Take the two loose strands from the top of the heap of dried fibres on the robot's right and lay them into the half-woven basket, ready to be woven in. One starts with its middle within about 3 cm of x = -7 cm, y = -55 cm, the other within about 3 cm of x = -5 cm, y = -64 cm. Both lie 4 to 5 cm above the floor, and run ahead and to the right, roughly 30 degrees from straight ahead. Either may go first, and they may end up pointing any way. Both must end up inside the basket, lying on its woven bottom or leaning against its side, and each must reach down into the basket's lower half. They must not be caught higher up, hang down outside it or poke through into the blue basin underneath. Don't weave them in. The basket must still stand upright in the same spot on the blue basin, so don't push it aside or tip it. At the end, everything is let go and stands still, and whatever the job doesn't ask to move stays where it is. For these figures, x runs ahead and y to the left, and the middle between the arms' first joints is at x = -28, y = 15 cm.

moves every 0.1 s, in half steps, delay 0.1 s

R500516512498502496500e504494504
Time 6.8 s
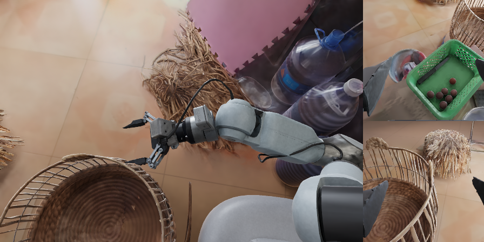C569 R458651289404525487487500599092e614663280 L461618061435559547559501581093e587605062

R502562544493508486500e511480518
R512628589487518471500e521460535
R535688630486528459500e526440549
R568728661486534449500e526426559
R611752683488540439500e519418567
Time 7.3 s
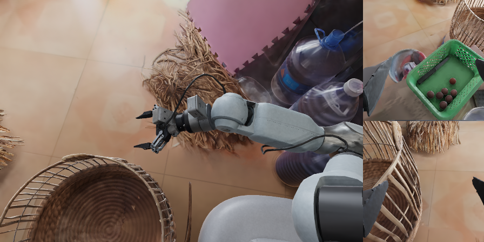C569 R463678309410544498503510599092e617654288 L461618061435559547559501581093e587605062

R579656617494526462500e508448540
R605650620498526462500e504448540
R658676660500538450500e500428554
R629630619504528460500e501450536
R632600607505524464500e495454532
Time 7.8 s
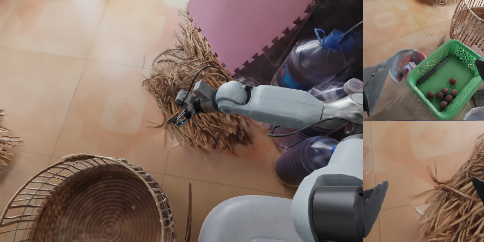C569 R492723346437576519536507593092e619638301 L461618061435559547559501581093e587605062

R657600626508528460500e488446542
R671592631510528458500e488448538
R609550578507518474500e491470522
R545516532502506490500e496488510
R512504504
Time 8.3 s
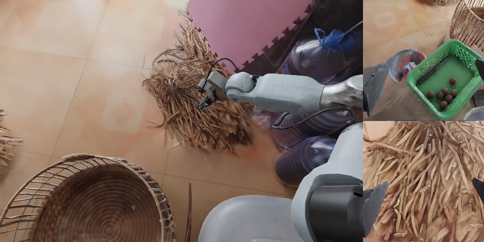C569 R522741370464587533553490584092e618628308 L461618061435559547559501581093e587605062

hold
hold
hold
R495526518498506496487
R491550534496510492487
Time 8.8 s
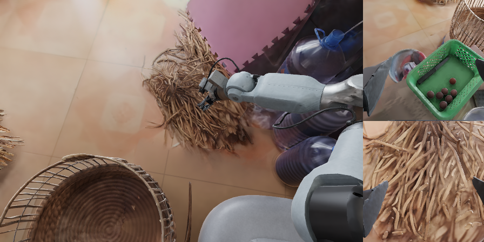C569 R523742371465588533553490584091e616628309 L461618061435559547559501581093e587605062

R491542528496508494490e446494542
R493544530496508494481e442486546
R496556538496508490484
R496558540494510490488
R492556542494512492480e429524527
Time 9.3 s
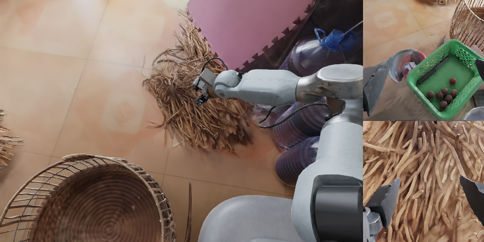C569 R520755379474591531559489580067e602631317 L461618061435559547559501581093e587605062

R490556542494512492483e425528523
R492552542496508492488
R497534526498506496500
R497528518498506496483
R497530516496506496483e456514506
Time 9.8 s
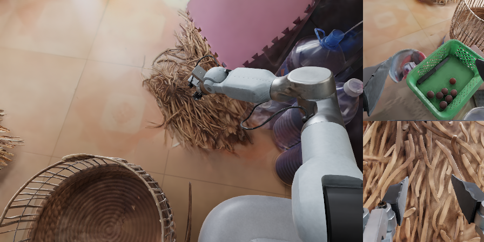C569 R518766387482594529564489576047e588639320 L461618061435559547559501581093e587605062

R491528516496506498488e454510508
R499520520498504496500
R497516514498504496500
R498516508
R496514506
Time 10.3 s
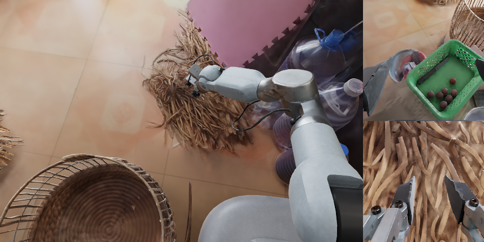C569 R517772391486595528567489574034e579643321 L461618061435559547559501581093e587605062

R498514506498504498500e474500505
R498514506e470500505
R500510512
R500506506
R498504498
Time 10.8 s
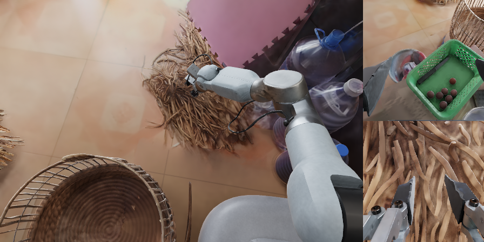C569 R517775393487595527568488573034e574644321 L461618061435559547559501581093e587605062

hold
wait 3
R498522496
R500540494498498500500
R504552492
R506548500500498498500
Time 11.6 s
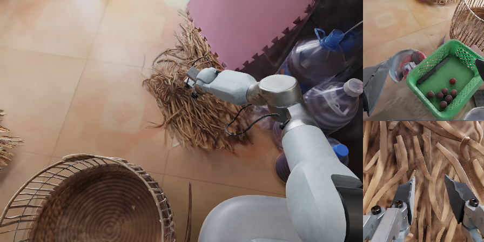C569 R516780391486596526567489574034e571648319 L461618061435559547559501581093e587605062

R504536500
R504524502
R504512504500502500490
R504508504500502500490
R504510500500500500485
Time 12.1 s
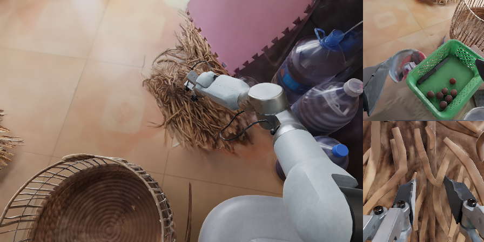C569 R516787392486596526567489574029e564653316 L461618061435559547559501581093e587605062

R508510498500500498490
R508510494500500498486e494496504
R510510494500500498489e494496504
R510510492500498496484
R510508492498500496487
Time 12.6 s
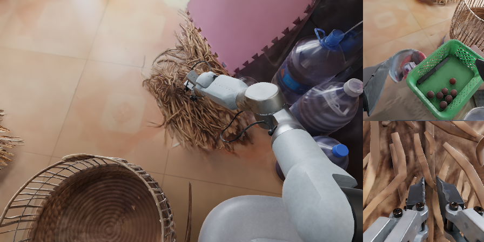C569 R515787392486595527567489574013e563653316 L461618061435559547559501581093e587605062

R510508492498500498488
R510508492498500498488
R510508494
R510494494
R510482494
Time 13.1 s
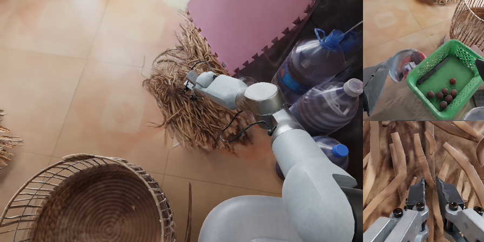C569 R516787392486595527567489574013e563652317 L461618061435559547559501581093e587605062

R506458496
R492436502
R490424500
R490424496
R490454496
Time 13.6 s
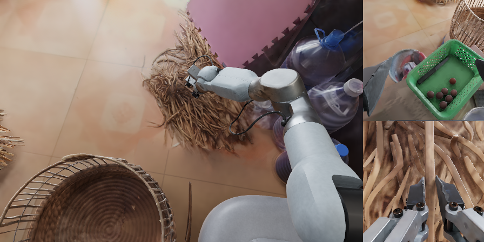C569 R518775392488596526567489573013e573642322 L461618061435559547559501581093e587605062

R490484498e500478510
R496500496e496490506
R498496504
R494494506
R494496504
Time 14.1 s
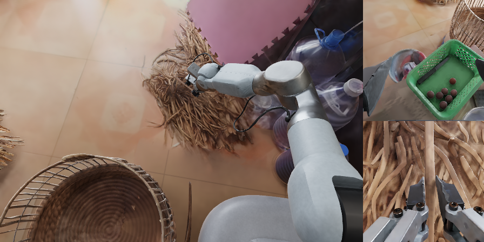C569 R518771391488596526567489574013e575637324 L461618061435559547559501581093e587605062

R496496502
hold
hold
hold
hold
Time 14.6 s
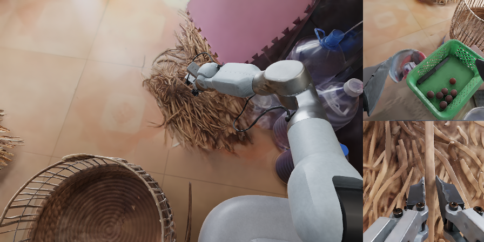C569 R517771391487596526567489574013e575635325 L461618061435559547559501581093e587605062

R489486478498496508490
R480472455495492516490
R469456429491486522490
R462448408489484528490
R460444402489482530490
R464448398487480529490
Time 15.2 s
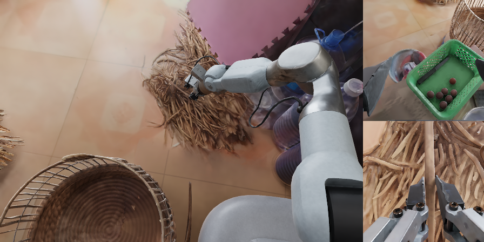C569 R508760378466592519561506579013e580621329 L461618061435559547559501581093e587605062

R466448399487482527490
R468448403489482528490
R464444402491482526490
R468444407491484522490
R466440409491484520490
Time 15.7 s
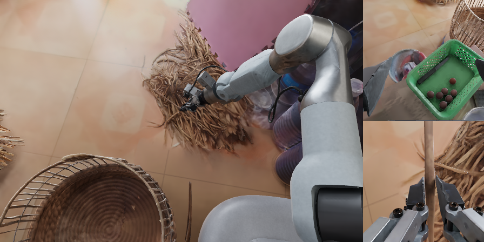C569 R496744354439579504544529585013e572600332 L461618061435559547559501581093e587605062

R465436413493484518490
R463432416495486514490
R459428420495486514490
R455424424498486512490
R457422428500488510490
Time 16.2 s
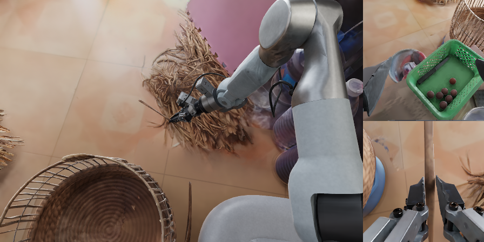C569 R485726334428569493527538589013e558585331 L461618061435559547559501581093e587605062

R453418428500488510490
R455418430500490508490
R453414434502490506490
R453414436502490506490
R452412440504490504490
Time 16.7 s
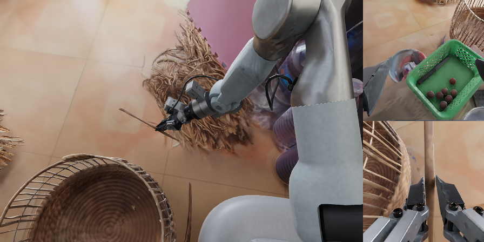C569 R473705318424563487516538591013e549568325 L461618061435559547559501581093e587605062

R454412442504490502490
R450408442506490502490e514428459
R450408444506490502490e522432459
R448404442506490502490
R448406446508492502490
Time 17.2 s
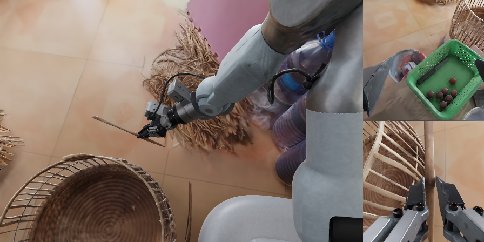C569 R461682305424563484508534594013e549549314 L461618061435559547559501581093e587605062

R448406444508490502490
R448408442508490500490
R446412440508490500490
R445416434508488498490e522460457
R450438438508488498490e511474468
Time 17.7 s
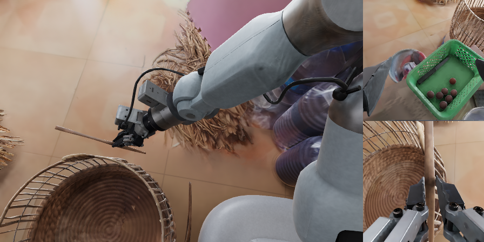C569 R448660291426565483501527596013e551534299 L461618061435559547559501581093e587605062

R452450442508488500490
R458464446508490496490
R471476467506494498490
R473494463506492496490
R470508451508490492490
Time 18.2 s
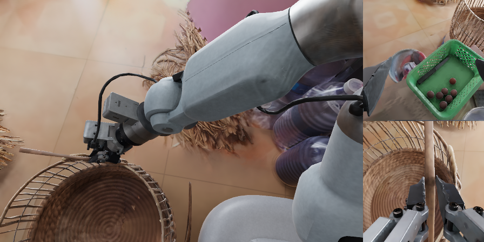C569 R439650278429568481494521598013e550529292 L461618061435559547559501581093e587605062

R461506436508488492490e456504492
R474504461506492496490e478508505
R479520465504492496490
R482544459506492492490
R480552449506490490490
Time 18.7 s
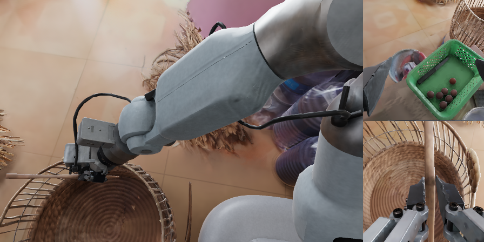C569 R432654267435573480487515598013e541530290 L461618061435559547559501581093e587605062

R485532467504494494490e462518504
R489538476502496494490e463524513
R489552470502494492490
R491566466504492490490
R491540478504496494490
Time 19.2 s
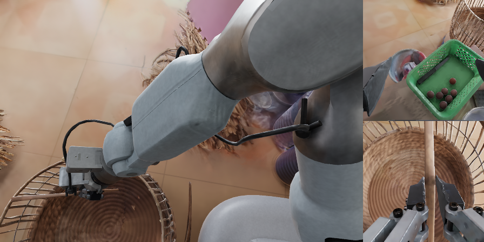C569 R429667258441578479482513598013e527535289 L461618061435559547559501581093e587605062

R495544482504496494490e464528509
R493556476504494494490e454538510
R497570472502496492490
R497544482
R497544482502496494490
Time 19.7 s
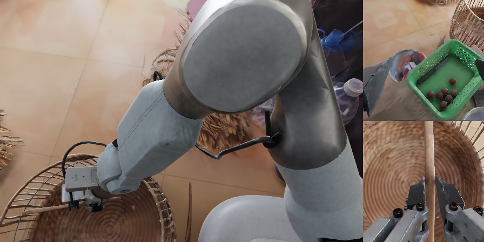C569 R428680253447582480480511597013e515542288 L461618061435559547559501581093e587605062

R495558480502496494490
R497570476502494492490e448548498
R499546486502496494490e470536505
R497544484502498496490
R495558480502496494490
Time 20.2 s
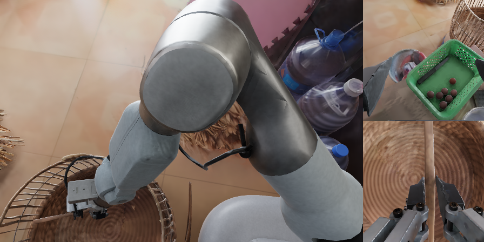C569 R428693248452585480477510597013e505551287 L461618061435559547559501581093e587605062

R499572474502494492490
R497544486
R497544484502498494490
R495558480504496494490
R497570474504494492490e462562496
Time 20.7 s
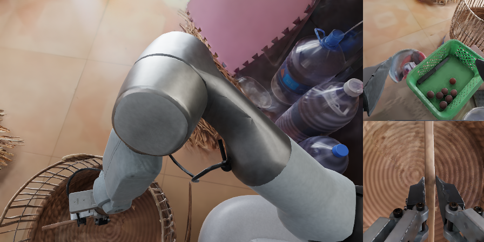C569 R428707243457588480474509596013e496560283 L461618061435559547559501581093e587605062

R497546486502498494490e480546511
R493542484500498496490
R493556480502496494490
R499572476504496492490
R497546484e484548503
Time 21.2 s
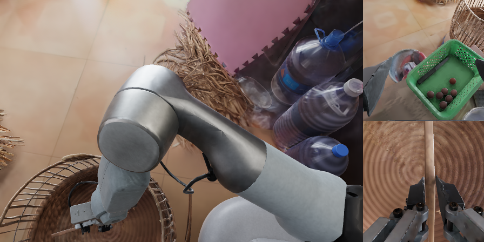C569 R428722238463591481471508595013e488572280 L461618061435559547559501581093e587605062

R497544484502496496490e488552512
R495556480502496494490
R497570476502496492490
R495546484e488550500
R495544486502498496490e492554506
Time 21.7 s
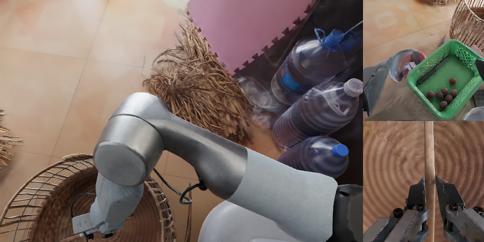C569 R428736234469593482468507595013e483585277 L461618061435559547559501581093e587605062

R493556480502498494490
R497566476502496492490
R495544484
R492536490502498498490e500548506
R494534488502498496490e504552512
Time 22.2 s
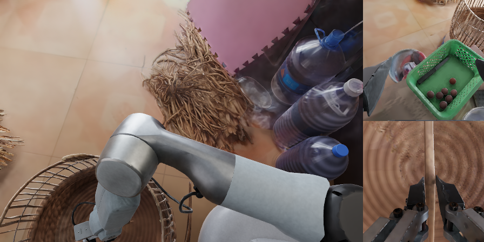C569 R427749229474595484466507594013e480598274 L461618061435559547559501581093e587605062

R498534488
R494526490500498498490
R496522492
R496516494e504528506
R498516496502500498490e506528510
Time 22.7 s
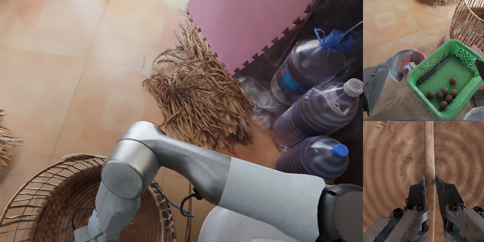C569 R427756227476596484464507593013e480606274 L461618061435559547559501581093e587605062

R498514496
R496512494
R498514496500498498490
R498510498
R496504500
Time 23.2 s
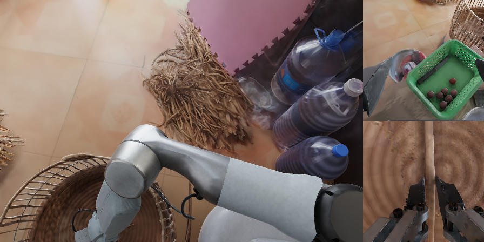C569 R427759226478596484464507593013e480611274 L461618061435559547559501581093e587605062

Re504508508
Re504508510
hold
hold
hold
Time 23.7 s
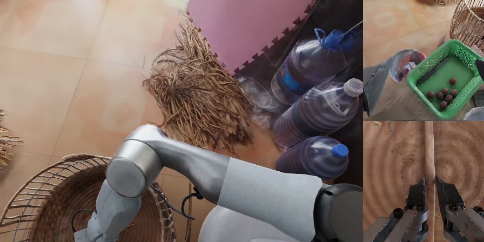C569 R427759225478596484464507593013e481612275 L461618061435559547559501581093e587605062

R500500502500500500521
R500502502500500500521
R500502500500500500517
R500498500500500500507
R500488500
R500480500
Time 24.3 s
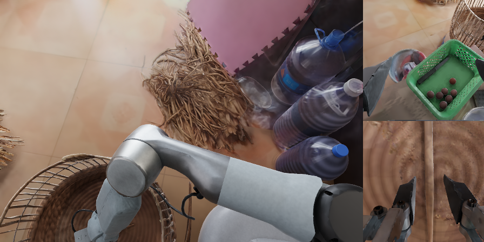C569 R427759226478596485464507593032e481612276 L461618061435559547559501581093e587605062

R502456508500506502500e513474537
R505440520500512504500e520462555
R511416530496520508500
R517398533496524508500
R519390537496524508500
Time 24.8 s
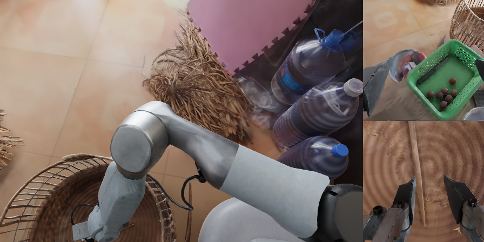C569 R427745232473595488475505597032e486603286 L461618061435559547559501581093e587605062

R517390533496522508500
R519392537496524508500
R517390535496524510500
R517390537498524510500
R517392537498524508500
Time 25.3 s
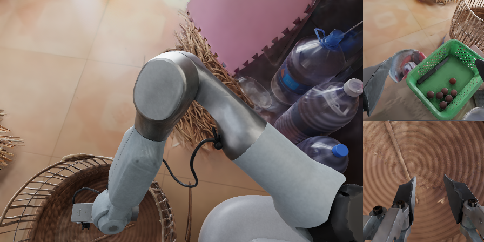C569 R431717244463593493498506600032e499586303 L461618061435559547559501581093e587605062

R517390537496524508500e576466559
R514390539496526510500e582476559
R518394541496526512500
R520396543496526512500
R526402553496526512500
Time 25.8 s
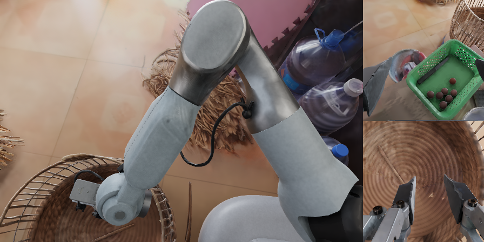C569 R435690257455589502522509597032e519578317 L461618061435559547559501581093e587605062

R528406559493528514500
R539422570493530516500e618534555
R547434576493528516500e628556553
R547462566491522514500
R540480556493518514500
